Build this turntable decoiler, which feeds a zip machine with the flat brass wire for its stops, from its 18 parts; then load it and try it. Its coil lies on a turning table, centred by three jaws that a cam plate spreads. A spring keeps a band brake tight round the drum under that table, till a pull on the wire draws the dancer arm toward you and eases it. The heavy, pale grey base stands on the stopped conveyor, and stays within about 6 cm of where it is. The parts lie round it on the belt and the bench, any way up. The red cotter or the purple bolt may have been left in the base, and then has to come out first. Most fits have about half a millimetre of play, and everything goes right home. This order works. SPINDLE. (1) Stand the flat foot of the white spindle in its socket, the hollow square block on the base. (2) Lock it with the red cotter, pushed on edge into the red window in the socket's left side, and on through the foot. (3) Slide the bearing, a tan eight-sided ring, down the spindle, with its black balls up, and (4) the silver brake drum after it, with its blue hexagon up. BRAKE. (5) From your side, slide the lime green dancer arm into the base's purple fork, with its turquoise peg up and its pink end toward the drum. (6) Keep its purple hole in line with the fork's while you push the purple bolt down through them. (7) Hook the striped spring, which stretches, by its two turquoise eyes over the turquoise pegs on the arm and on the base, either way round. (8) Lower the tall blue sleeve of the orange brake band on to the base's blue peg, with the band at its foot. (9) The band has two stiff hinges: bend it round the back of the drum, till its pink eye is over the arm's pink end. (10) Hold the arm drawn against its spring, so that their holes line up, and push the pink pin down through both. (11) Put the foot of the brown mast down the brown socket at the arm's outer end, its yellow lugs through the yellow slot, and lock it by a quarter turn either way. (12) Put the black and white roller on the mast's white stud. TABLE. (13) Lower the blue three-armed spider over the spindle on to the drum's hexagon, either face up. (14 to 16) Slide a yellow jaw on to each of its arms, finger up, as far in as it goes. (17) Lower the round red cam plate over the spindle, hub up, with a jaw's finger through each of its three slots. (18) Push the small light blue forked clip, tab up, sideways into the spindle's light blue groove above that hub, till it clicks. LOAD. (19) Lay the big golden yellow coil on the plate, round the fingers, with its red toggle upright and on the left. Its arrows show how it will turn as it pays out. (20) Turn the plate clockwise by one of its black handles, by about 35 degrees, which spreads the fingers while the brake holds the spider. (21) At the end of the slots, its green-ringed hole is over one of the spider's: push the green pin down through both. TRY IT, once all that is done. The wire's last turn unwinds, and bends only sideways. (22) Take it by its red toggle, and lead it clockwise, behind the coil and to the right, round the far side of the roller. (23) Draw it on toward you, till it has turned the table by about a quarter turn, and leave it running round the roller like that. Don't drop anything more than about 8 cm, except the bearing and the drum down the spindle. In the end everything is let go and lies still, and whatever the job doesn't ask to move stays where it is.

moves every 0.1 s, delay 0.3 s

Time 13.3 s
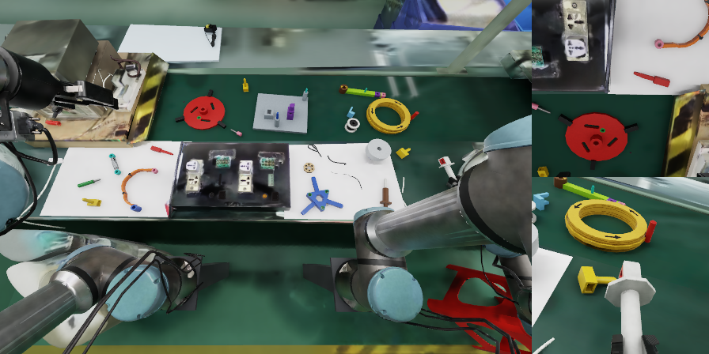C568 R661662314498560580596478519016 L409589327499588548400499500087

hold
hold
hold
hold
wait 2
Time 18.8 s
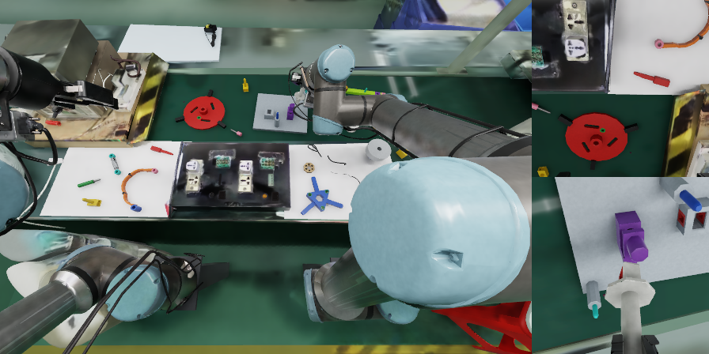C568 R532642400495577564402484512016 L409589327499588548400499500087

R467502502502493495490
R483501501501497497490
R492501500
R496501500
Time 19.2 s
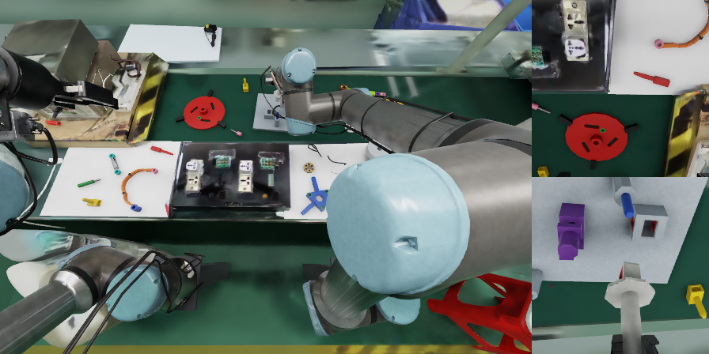C568 R512643402493575566400494496016 L409589327499588548400499500087

R498501500
hold
hold
hold
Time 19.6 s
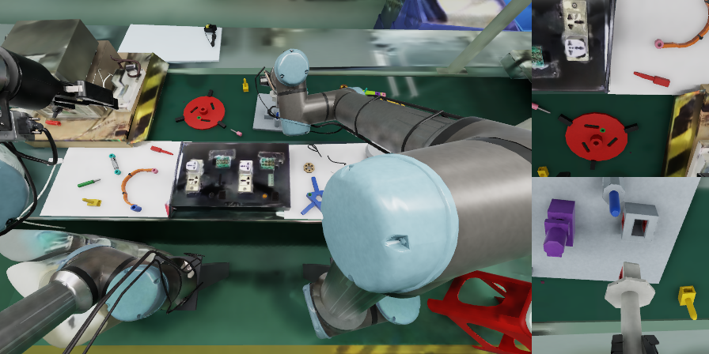C568 R509643402493574566400495495016 L409589327499588548400499500087

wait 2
R494515501502497499490
R483542501504493497490
R477556500505491495490
R479550499504493496490
R485536499503495497490
R492521499501497498490
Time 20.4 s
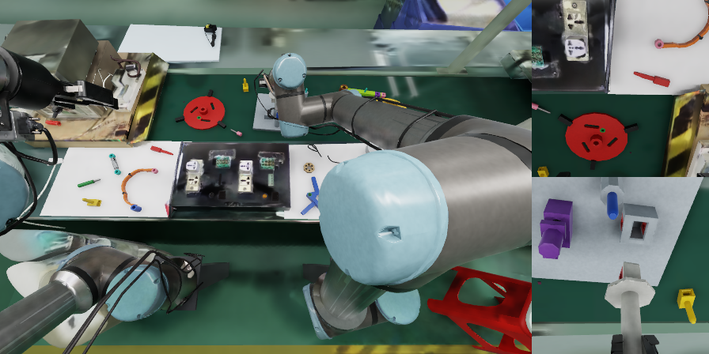C568 R507647403493574567400497492016 L409589327499588548400499500087

R496511499
R498505499
R499503499
hold
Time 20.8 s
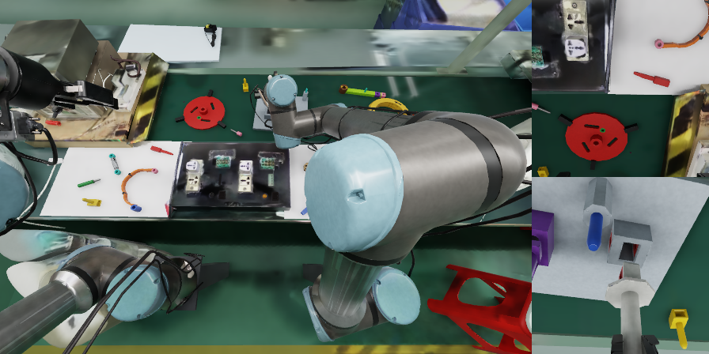C568 R503656403491572569401500487016 L409589327499588548400499500087

hold
hold
hold
hold
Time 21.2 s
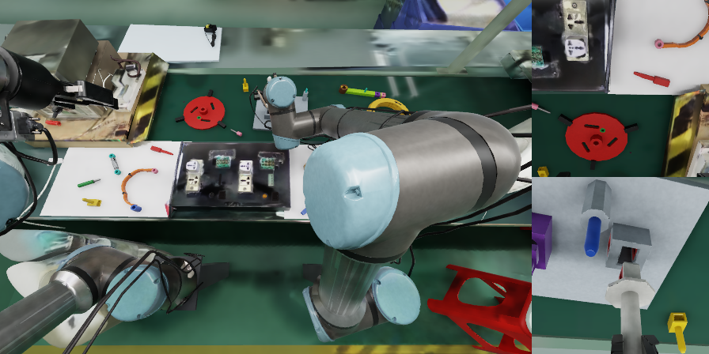C568 R503658402491572569401501486016 L409589327499588548400499500087

R500500500
R500501500
R500502500
R501503499
R501504499
R501504499
R501504500
R501504500
R501504500500501500490
R501503500
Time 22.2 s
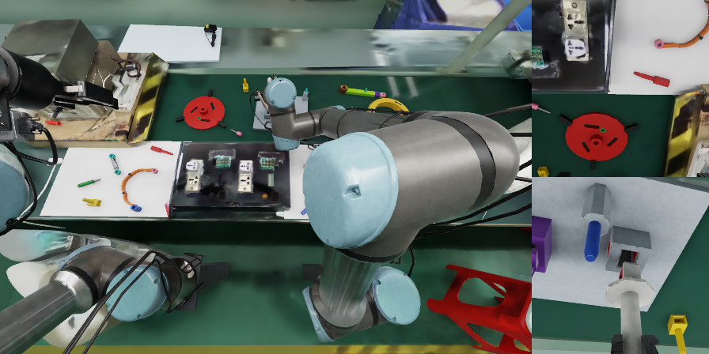C568 R503658402491572569401501486016 L409589327499588548400499500087

R501503500
hold
hold
hold
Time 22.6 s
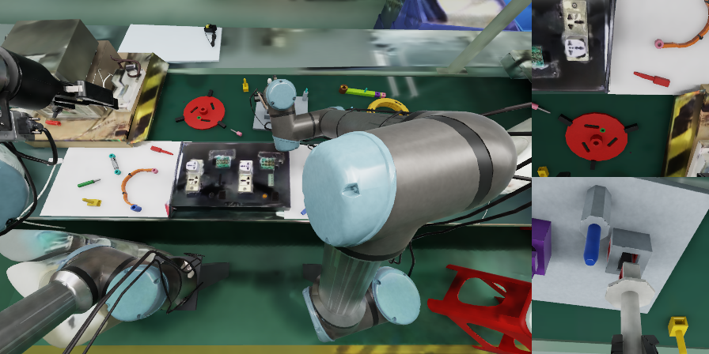C568 R503659402491572569401500487016 L409589327499588548400499500087

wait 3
R500502500
R500505500
R500508500
R500510500
R500509500
R500508500
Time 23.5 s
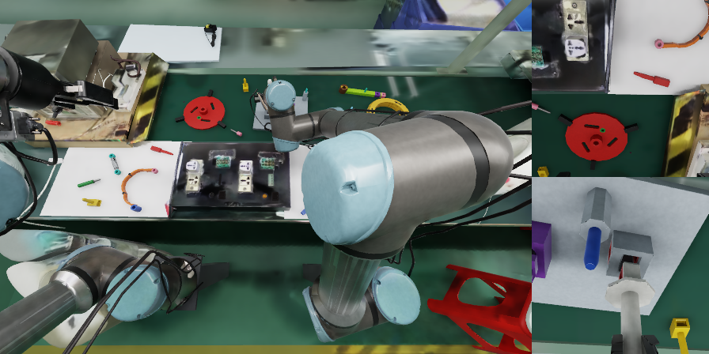C568 R503660402492572569401501487016 L409589327499588548400499500087

R500508500
R500508500
R500508500
R500507500
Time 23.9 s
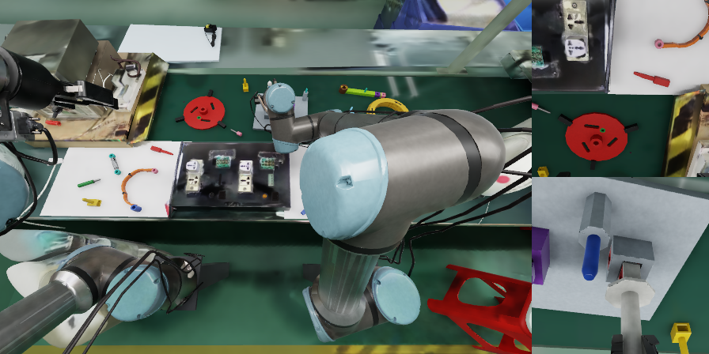C568 R503662402492572569401501487016 L409589327499588548400499500087

R500507500
R500506500
R500505500
R500504500
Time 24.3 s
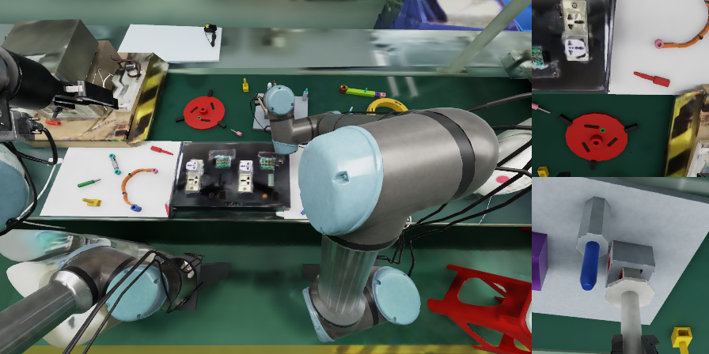C568 R503664402492572569401500487016 L409589327499588548400499500087

R500504500
R500504500
R500504500
R500504500
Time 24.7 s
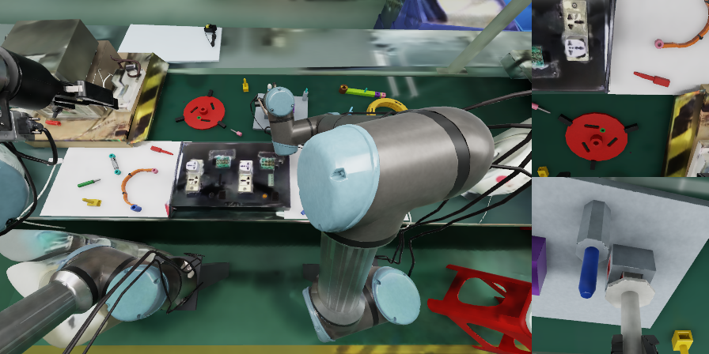C568 R503666402492572569401500487016 L409589327499588548400499500087

R500504500
R500503500
R500503500
R500503500
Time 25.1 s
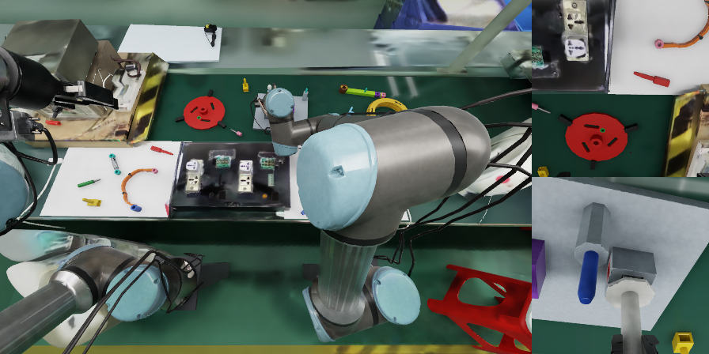C568 R503667402492572569401500487016 L409589327499588548400499500087

R500503500
R500503500
R500504500
R500503500
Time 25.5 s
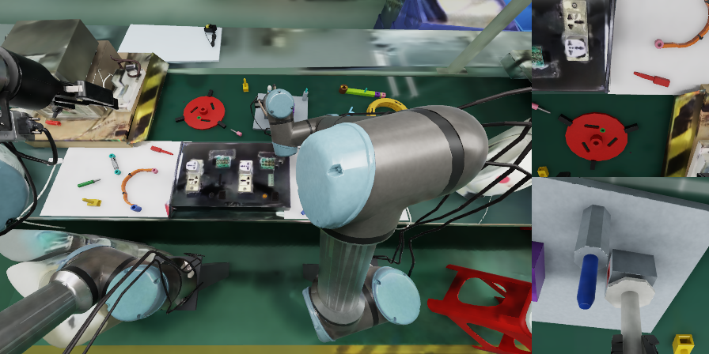C568 R503668402492572569401500487016 L409589327499588548400499500087

R500502500
hold
hold
hold
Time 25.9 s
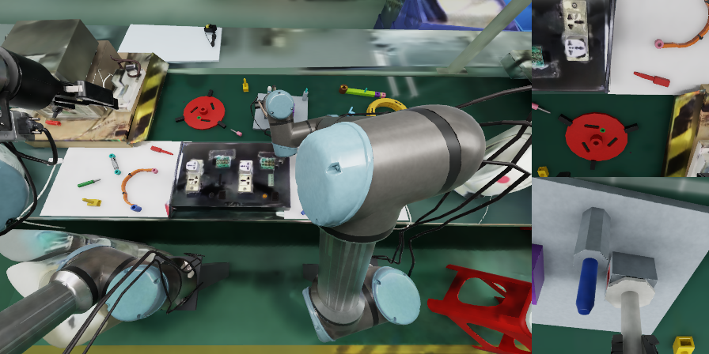C568 R503668402492572569401501487016 L409589327499588548400499500087

hold
R500500500500500500514
R500500500500500500509
R500500500500500500509
R500500500500500500509
R500500500500500500505
